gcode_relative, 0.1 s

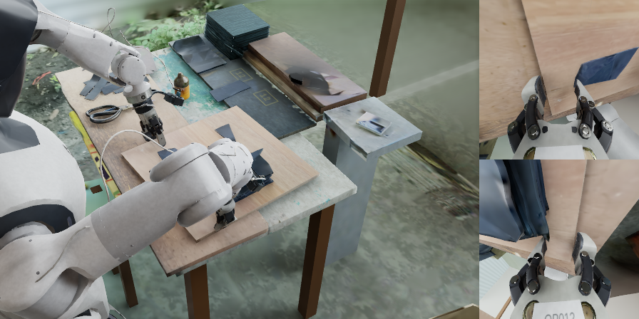R 443 -8 25, 3 28 -96, 9 -96 -28, 52. L 438 358 22, 17 -29 -94, 6 -95 30, 58. Camera 25 -836 1035, 38 65 -66, 86 -50 0

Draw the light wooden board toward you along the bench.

T1 G91 G1 X-4.1 Y0.3 Z-0.5 A-0.3 B0.1 C0.1 S50.2
T2 G91 G1 X-4.3 Y0.3 Z0.1 A0.0 B0.0 C0.0 S56.0
